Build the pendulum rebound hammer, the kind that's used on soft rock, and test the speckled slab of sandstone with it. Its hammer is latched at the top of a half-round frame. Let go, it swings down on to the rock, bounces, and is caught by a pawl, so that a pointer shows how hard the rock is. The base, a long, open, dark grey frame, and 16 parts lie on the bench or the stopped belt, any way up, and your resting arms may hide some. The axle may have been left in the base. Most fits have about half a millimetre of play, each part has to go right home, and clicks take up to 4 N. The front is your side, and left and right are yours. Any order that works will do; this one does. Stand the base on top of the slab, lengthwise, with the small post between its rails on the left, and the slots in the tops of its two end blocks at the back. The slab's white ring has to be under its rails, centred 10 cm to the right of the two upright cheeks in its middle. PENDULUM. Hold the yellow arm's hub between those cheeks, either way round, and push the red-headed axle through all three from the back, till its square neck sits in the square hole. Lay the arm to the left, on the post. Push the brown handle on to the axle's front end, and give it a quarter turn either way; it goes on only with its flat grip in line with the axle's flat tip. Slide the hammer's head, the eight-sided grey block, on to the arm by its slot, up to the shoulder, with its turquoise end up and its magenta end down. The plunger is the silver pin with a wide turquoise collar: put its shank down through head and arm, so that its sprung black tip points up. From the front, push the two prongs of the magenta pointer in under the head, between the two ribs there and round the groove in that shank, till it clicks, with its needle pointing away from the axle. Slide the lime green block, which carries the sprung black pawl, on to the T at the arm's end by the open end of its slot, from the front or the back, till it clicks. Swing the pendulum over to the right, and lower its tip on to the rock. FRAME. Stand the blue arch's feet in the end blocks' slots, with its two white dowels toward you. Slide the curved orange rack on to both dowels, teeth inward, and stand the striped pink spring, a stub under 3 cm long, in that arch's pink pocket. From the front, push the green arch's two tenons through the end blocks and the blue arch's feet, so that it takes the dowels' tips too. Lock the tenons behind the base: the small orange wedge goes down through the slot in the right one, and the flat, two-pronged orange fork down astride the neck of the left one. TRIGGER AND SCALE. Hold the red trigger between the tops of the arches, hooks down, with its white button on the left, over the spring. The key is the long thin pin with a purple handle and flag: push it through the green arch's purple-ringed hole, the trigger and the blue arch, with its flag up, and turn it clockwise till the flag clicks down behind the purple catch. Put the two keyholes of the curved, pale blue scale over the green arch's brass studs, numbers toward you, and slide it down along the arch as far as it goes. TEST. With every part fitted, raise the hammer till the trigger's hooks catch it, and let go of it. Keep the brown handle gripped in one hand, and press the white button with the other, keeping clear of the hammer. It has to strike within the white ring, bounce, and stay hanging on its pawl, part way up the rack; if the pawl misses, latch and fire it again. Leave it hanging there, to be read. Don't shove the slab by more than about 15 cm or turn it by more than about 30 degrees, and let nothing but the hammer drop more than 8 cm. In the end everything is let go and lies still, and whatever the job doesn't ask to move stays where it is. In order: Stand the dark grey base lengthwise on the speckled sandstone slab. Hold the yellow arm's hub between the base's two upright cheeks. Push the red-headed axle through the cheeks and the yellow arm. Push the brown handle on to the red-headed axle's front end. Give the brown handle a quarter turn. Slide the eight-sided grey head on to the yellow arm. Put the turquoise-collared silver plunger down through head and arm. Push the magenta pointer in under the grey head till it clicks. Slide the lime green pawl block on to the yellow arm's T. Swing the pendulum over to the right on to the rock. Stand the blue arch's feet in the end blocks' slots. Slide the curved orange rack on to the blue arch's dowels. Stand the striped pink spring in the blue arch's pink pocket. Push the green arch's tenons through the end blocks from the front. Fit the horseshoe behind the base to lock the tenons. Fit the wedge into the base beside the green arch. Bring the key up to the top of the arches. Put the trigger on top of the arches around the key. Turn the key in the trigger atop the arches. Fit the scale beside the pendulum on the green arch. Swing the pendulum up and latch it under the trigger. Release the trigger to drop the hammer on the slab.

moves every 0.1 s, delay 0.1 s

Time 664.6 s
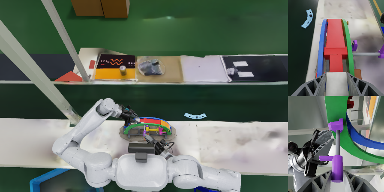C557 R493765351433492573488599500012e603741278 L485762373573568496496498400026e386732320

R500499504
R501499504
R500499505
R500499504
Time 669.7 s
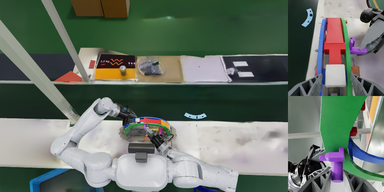C557 R493765363433492573488599500012e601744282 L481761372573569496496498400035e384730319

R500500499500500505490 L497494501
R500500500500500505490 L497494501
R500500500500500505490 L497494501
R500500500500500505490 L497493501
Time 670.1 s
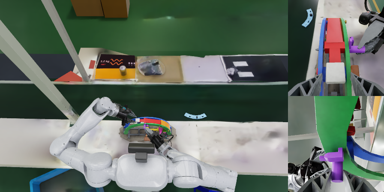C557 R493765362433487573481598500012e600746281 L480759372573569496496498400035e384730318

R500500500500500506490 L497494502
R500500500500500505490 L498495502
R500500500500500510490 L499496501
R500500500500500516490 L500496501
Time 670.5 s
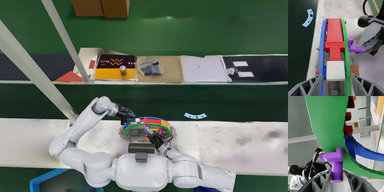C557 R494764362434480573471596500012e598749281 L479758373573569496497498400035e383729318

R500500500500500519490 L500497501
R500500500500501519490 L501497501
R499500501500501519490e477523491 L501497501
R499500501500500519490e475522492 L501497501
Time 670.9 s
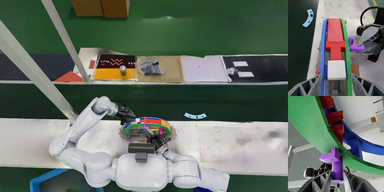C557 R494764362442463573447585501012e591756279 L479758373573569496496498400035e383729318

R500500501500500520490 L500498500
R500500501500500520490
R499500501500501519490
R499500501500501519490
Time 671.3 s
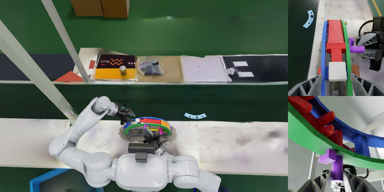C557 R494764362454448572426567501012e583763278 L479757373573568496496498400035e383729318

R499500501500500511490
R499500501500500504490
hold
hold
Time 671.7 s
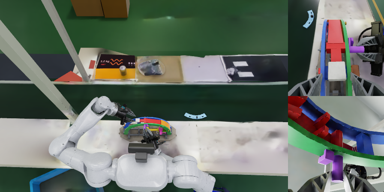C557 R494764362460444573420559502012e578767278 L479757373573568496496498400035e383729318

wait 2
R499500500500500500514
R499500500500500500510
R499500500500500500508
hold
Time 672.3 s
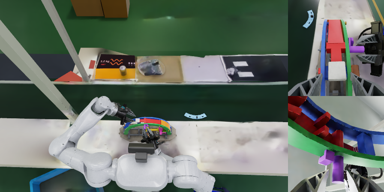C557 R494763363461443572419559502022e579766278 L479757373573568496496498400035e383729318

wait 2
R499501499499500492500
R499501499499499484500
R502500499500499482500
R503500499500500482500
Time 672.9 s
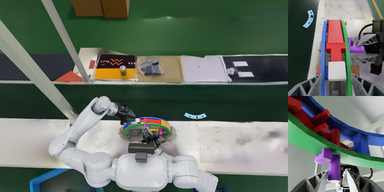C557 R493764363451452573431572501022e583763278 L479757373573568496496498400035e383729318

R502500498500500482500
R502500498500499482500
R502500499500499482500
R502500499500500482500e517482495
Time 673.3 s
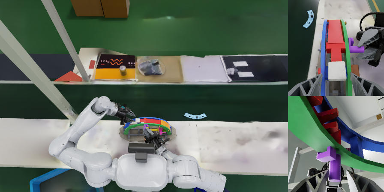C557 R493764362440466572452588501022e591756278 L479757373573568496496498400035e383729318

R502499498500500482500e516482495
R502500498500500483500
R501500498500499482500
R501500499500499482500
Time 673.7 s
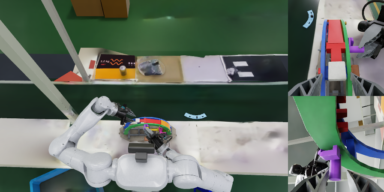C557 R493765362433484572476597500022e597750277 L479757373573568496496498400035e383729318

R502497500501499490500
R502497500501499497500
hold
hold
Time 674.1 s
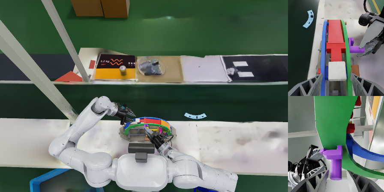C557 R493765362431489572485599500022e600745279 L479757373573568496496498400035e383729318

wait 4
R500499501499500496500
R500499502499500491500
R500497501500500494478
R501498500500500498478
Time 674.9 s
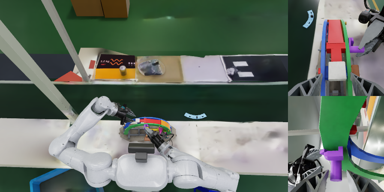C557 R493765362430495572492600499013e602744279 L479757373573568496496498400035e383729318

R500500500500500500488
R500500500500500500488
R500500501501500500488
R500500501
R500499500
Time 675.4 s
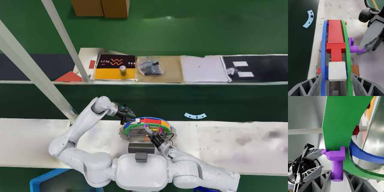C557 R493765362430495571493600500012e602744279 L479757373573568496496498400035e383729318

R500499500
hold
R500499500500500508490
R501499500500500516490
R501499500500501519490
R500499501500501519490
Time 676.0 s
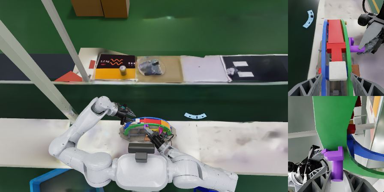C557 R493764362432483571476597500012e599748278 L479757373573568496496498400035e383729318

R500500501500501520490
R500500501500501520490
R500500501500500519490
R500500501500500519490
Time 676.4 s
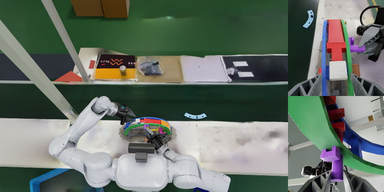C557 R494764362439465571450586500012e591756276 L479757373573568496496498400035e383729318

R500500502500501519490e473522492
R500500502500501520490e471522492
R500500501500501520490
R500500501500500519490
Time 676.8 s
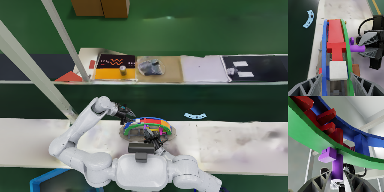C557 R494764362452449571428569500012e583763275 L479757373573568496496498400035e383729318

R500500502500500511490
R499500502500500504490
hold
hold
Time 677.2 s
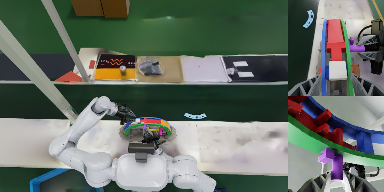C557 R494763362457444571421562501013e578766275 L479757373573568496496498400035e383729318

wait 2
R500501500500500500514
R500501500500500500508
R500501500500500500506
hold
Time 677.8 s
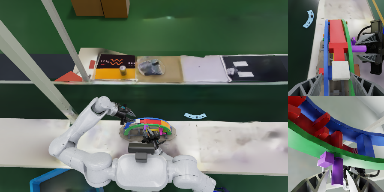C557 R494763362457444571421561501021e578766275 L479757373573568496496498400035e383729318

hold
hold
R502503496
R504506492
R505509489
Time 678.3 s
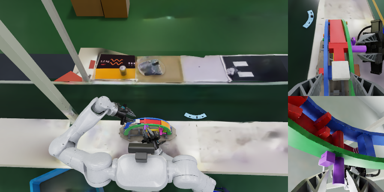C557 R495764361458444571421561501021e578766274 L479757373573568496496498400035e383729318

R506510489
R508510489499502497500
R509509489499503495500
R510507489499503495500
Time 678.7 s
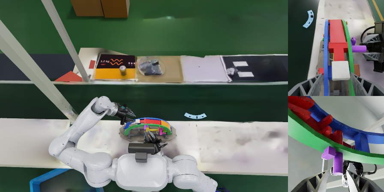C557 R497767357457446572423563502021e579765272 L479757373573568496496498400035e383729318

R508505493500503497500
R509505493500504496500
R510506492499505494500
R511506490499505493500
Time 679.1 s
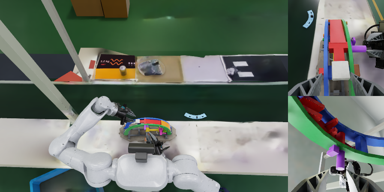C557 R501770354458449575427568506021e582762269 L479757373573568496496498400035e383729318

R511506489500505493500
R511505491500504494500
R511505492499504494525
R512505492499505493525e505491487
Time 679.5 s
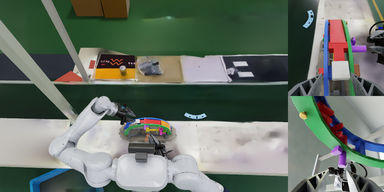C557 R505772351459452578434574510030e585759265 L479757373573568496496498400035e383729318

R512505491499505493515e504491486
R513506491499505493500
R511505492500504494500
R511505494500504494500
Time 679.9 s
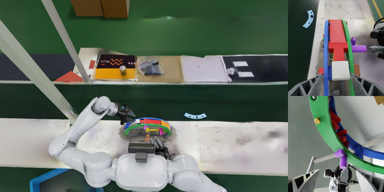C557 R509774347460457581442580514045e587756262 L479757373573568496496498400035e383729318

R513505496499505493500
R514506496499505492500
R514506496499505492500
R510504497499503494500
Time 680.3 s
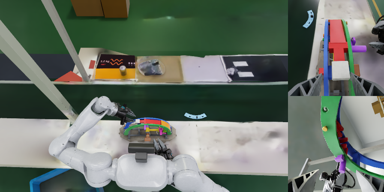C557 R514776346462461584451586517045e589753260 L479757373573568496496498400035e383729318

R511504500500503495500
R513505502500504493500
R515506502499504492500
R515506502499504492500
